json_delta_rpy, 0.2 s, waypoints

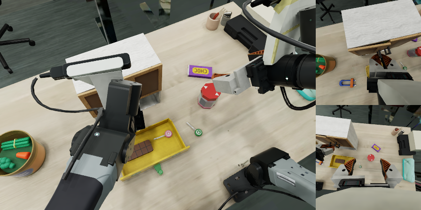R 239 -247 281, 70 6 -71, 9 -100 1, 108. L 332 29 157, 63 -19 -75, -29 -96 0, 8. Camera 66 58 659, 41 -21 -89, -46 -89 0

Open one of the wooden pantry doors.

{"right": {"position": {"x": -0.3, "y": -0.1, "z": 0.0}}, "left": {"position": {"x": -3.1, "y": 3.1, "z": 0.2}, "rotation": {"roll": 0.4, "pitch": -0.2, "yaw": -0.1}, "grip": 0.02}}
